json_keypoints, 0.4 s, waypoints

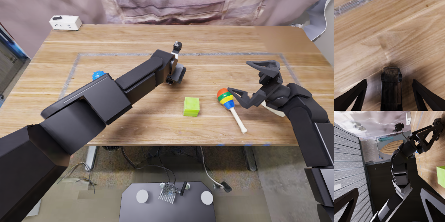R 527 -216 175, 41 90 13, -16 22 -96, 98. L 679 -22 27, 45 -22 -87, -45 -89 -1, 71. Base. Camera 218 21 513, 50 -3 -87, -2 -100 2
{"right": {"points": [476.8, -324.2, 158.8, 536.2, -228.8, 231.1, 516.9, -203.5, 118.0]}, "left": {"points": [625.7, 3.9, 131.1, 658.9, -63.0, 26.7, 699.8, 18.3, 27.3]}, "base": [0.0, 0.0, 0.000]}

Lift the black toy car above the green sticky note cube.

{"right": {"points": [477.1, -324.0, 158.9, 536.4, -228.6, 231.5, 517.0, -203.1, 117.7]}, "left": {"points": [623.0, 3.8, 126.4, 655.3, -63.1, 21.8, 696.2, 17.6, 22.0]}}
